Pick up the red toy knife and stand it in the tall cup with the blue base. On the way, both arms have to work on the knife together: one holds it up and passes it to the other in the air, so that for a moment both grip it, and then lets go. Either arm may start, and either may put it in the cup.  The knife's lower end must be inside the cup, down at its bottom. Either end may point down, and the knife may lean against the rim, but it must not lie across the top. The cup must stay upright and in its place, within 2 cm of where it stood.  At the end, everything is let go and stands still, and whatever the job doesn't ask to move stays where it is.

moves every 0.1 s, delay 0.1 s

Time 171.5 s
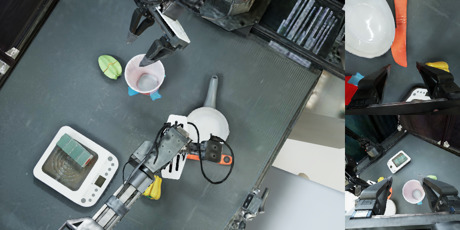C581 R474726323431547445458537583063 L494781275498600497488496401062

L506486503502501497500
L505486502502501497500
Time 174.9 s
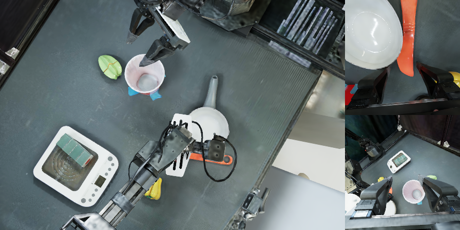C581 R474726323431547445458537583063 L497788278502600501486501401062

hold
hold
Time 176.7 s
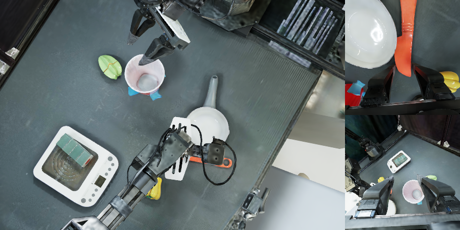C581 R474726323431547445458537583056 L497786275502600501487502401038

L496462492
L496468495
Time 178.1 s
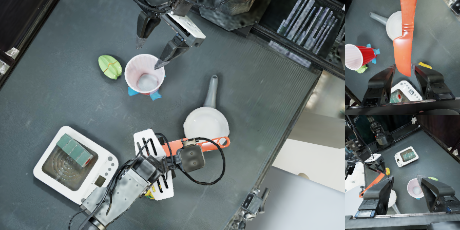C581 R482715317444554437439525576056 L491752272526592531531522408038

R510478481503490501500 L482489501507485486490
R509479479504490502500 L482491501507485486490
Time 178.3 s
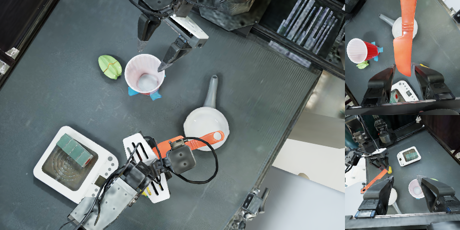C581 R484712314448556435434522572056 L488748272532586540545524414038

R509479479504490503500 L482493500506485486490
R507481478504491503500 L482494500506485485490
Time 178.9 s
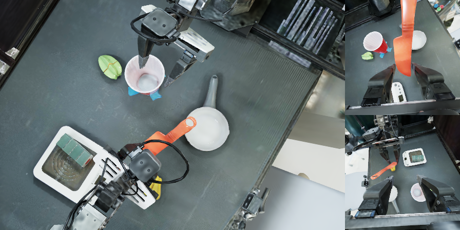C581 R486706304456561434422511562056 L480741271542569560572515432038

R501488476503492503500 L483501501505489487490
R500488480502494503500 L486504500503492490490
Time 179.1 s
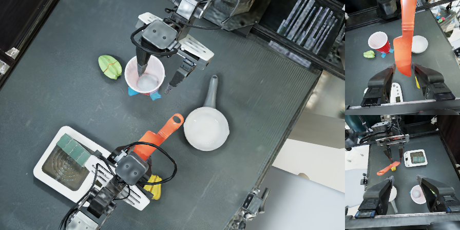C581 R486705300458563435419507559056 L478740271543562566579510439038

R500490483501496502500 L488506500502494493490
R501490485501496502500 L490507500501495495490
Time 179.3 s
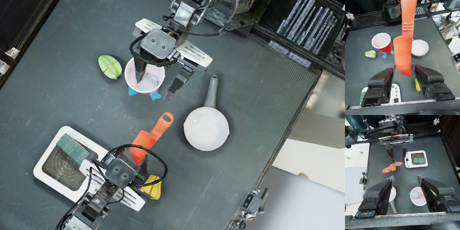C581 R485705297459564435417504556056 L476739271544557569582506443038

R501491487500496502500 L491507501501496496490
R501491488500496502500 L491508500500497497490
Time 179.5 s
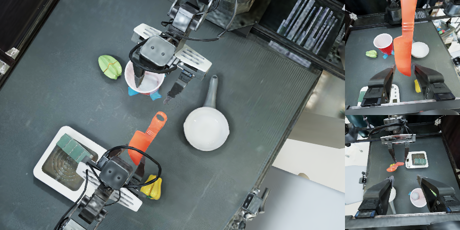C581 R485705295460565436416503555056 L475738271545554571584503445038

R501491489500497502500 L491508500500496497490
R501490488499497502500 L491508500500496496490
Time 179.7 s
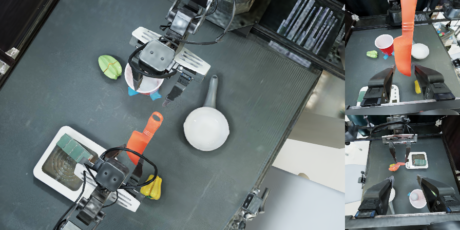C581 R484705294460566436415501553056 L474737271545552573585501447038

R502491490 L493509501500497498490
R502490493 L495510501
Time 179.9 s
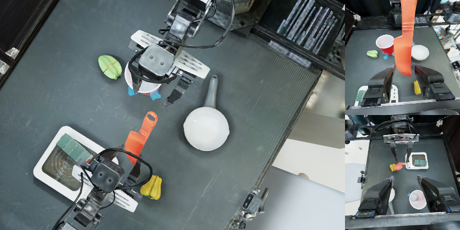C581 R484705292461566436415500552056 L473737271545550574586499449038

R502489495 L496511501
R503489496 L497511500
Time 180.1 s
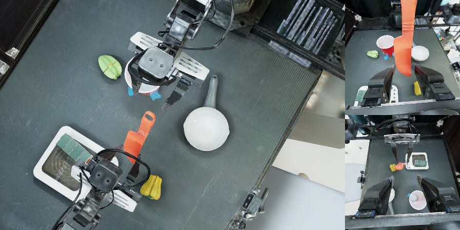C581 R484705292461567436415500552056 L472737271545549575586498449037

R503489496 L497511500
R503489496 L497511500
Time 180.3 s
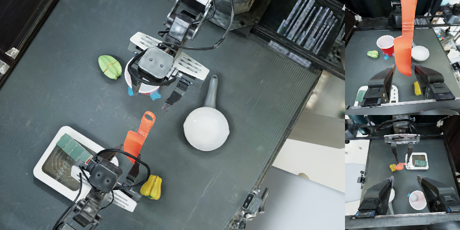C581 R484705291461566436415500552056 L472737271545549575586498449037

R502492497 L497509500
R502494498 L498507500
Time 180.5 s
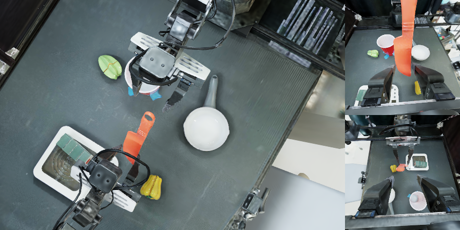C581 R484704291461566435414500552056 L472738271545549575586499449037

R501497499 L499505500
R501498500 L500503500
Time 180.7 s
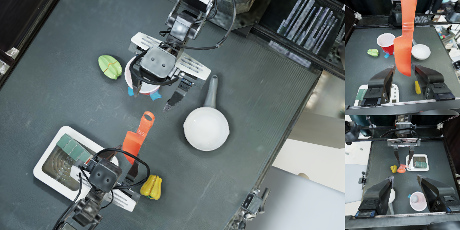C581 R484703291461565435414500551056 L472739271544550574586499450037

R501499500
hold
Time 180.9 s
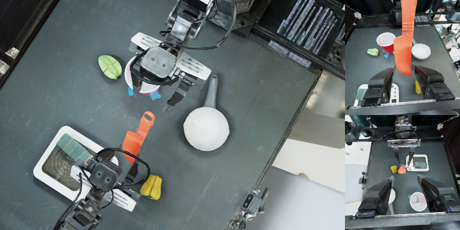C581 R485703290461565435414500551056 L472740271544551574586499450037

hold
hold
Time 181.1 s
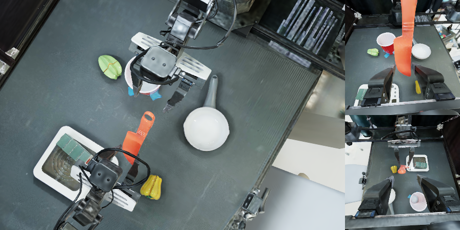C581 R485703290461565434414500551056 L471740271544551574586499450037

hold
hold
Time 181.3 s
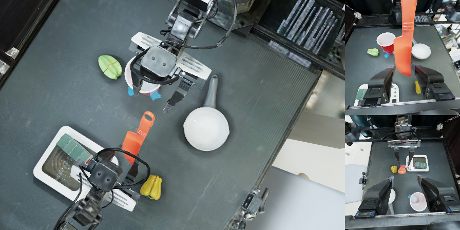C581 R485703290461565434414500551056 L471740271544551574586499450037

R498508493
R496515487
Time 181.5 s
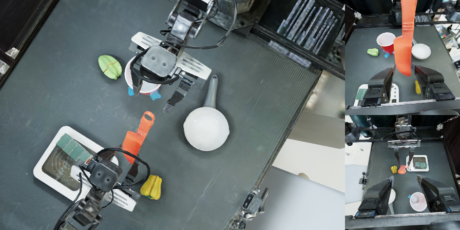C581 R485703290461564434414500551056 L471740271544551574586499450037

R495519484501499500500
R496520486
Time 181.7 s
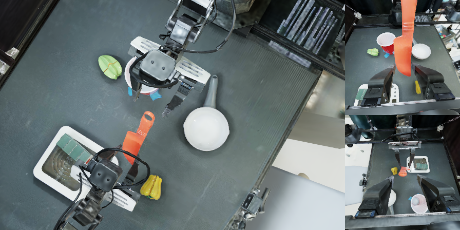C581 R484704288461563433414501551056 L471740271544551574586499450037

R497516492
R498516494
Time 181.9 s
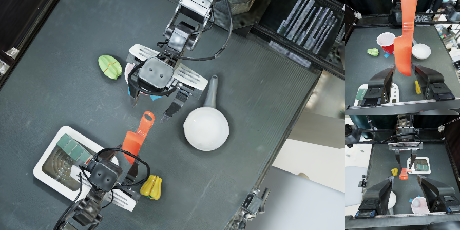C581 R483705285461563433414500551056 L471740271544551574586499450037

R498516495502499499500
R498516495
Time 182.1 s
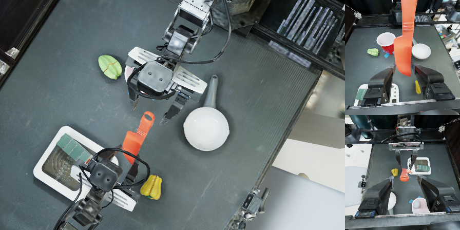C581 R483707284461563433414500550056 L471740271544551574586499450037

R498516495
R498514495
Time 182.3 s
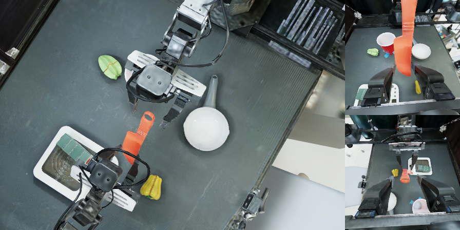C581 R483708283461563433414501550056 L471740271544551574586499450037

R499514497501499500500
R500512498
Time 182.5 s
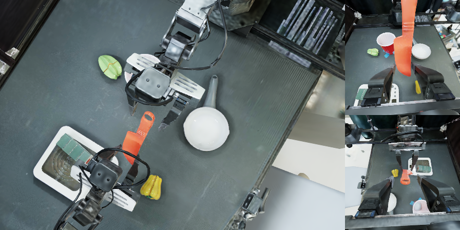C581 R482709282462563433414501550056 L471740271544551574586499450037

R499512498
R499512499502500500460
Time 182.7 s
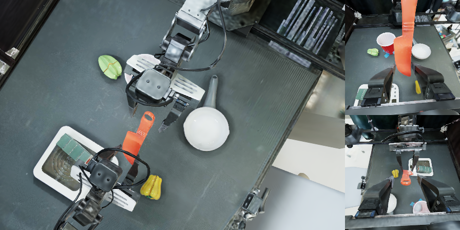C581 R482709282462562432413501550056 L471740271544551574586499450037

R499511500502500500460
R500509500503499499460
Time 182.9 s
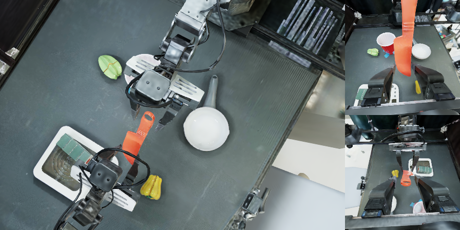C581 R482710281461562432413501550042 L471740271544551574586499450037

R500509501502500499477
R500509501502500499478
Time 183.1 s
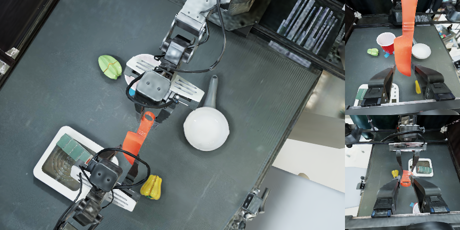C581 R482710281461562432413500550023 L471740271544551574586499450037

R500508501502500499478
R500508501
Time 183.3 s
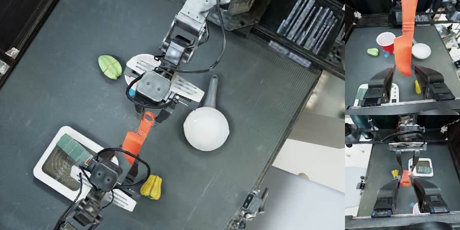C581 R482710281462562432413500549023 L471740271544551574586499450037

R500508501
R500506501
R500505501
R500505501
R500505501
R500504501
R500505501
R500504501
R500504501 L501498500500500500525
R500504501 L501498500500500500525
R500503501 L501498500500500500521
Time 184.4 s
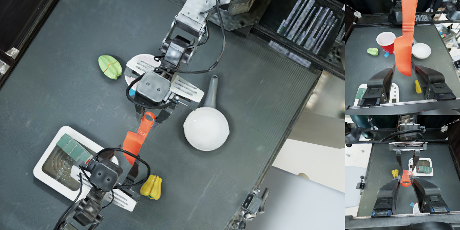C581 R482711281462563432413500549023 L471740271544551574586499450039

R499496500 L500500501500500500505
R499495500
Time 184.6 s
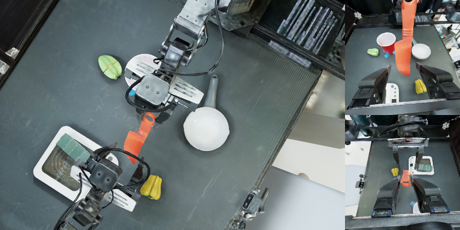C581 R482713281462564433413500549023 L471739271544551574586499450060

R499496500
R499496500
